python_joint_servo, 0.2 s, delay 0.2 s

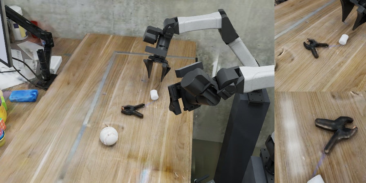R joints 7 130 121 -63 -32 -64, 485 -130 114, 19 56 -81, 97 -25 6, 59. L joints 8 84 75 -39 47 38, 367 196 228, 56 -66 -51, -76 -65 2, 74. Camera 388 1026 903, 13 -79 -60, -99 -16 0
right.servo_j([0.130, 2.270, 2.114, -1.100, -0.556, -1.116])
right.gripper.move(0.059)
left.servo_j([0.139, 1.458, 1.301, -0.682, 0.816, 0.660])
left.gripper.move(0.074)

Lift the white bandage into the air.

right.servo_j([0.095, 2.475, 2.375, -1.370, -0.602, -1.636])
right.gripper.move(0.062)
left.servo_j([0.151, 1.685, 1.515, -0.951, 1.091, 1.079])
